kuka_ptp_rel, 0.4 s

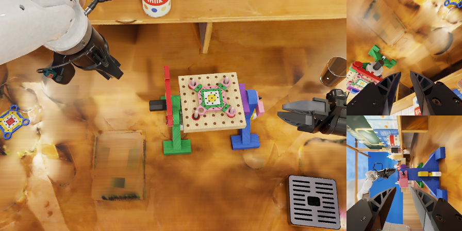R joints -24 -24 -26 -67 119 40 78, 389 -233 127, 24 97 0, 0 0 -100, 35. L joints -56 -66 71 -100 57 -38 17, 466 164 220, 21 -17 -96, 67 74 1, 31. Camera 94 39 784, 42 -1 -91, -4 -100 0

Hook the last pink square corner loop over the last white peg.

R: PTP_REL {A1 12.50, A2 1.66, A3 1.53, A4 -4.23, A5 -14.88, A6 6.63, A7 -1.65}
R: GRIP(30.6)
L: PTP_REL {A1 -0.01, A2 0.01, A3 0.00, A4 0.00, A5 -0.05, A6 0.02, A7 -0.05}
L: GRIP(31.2)
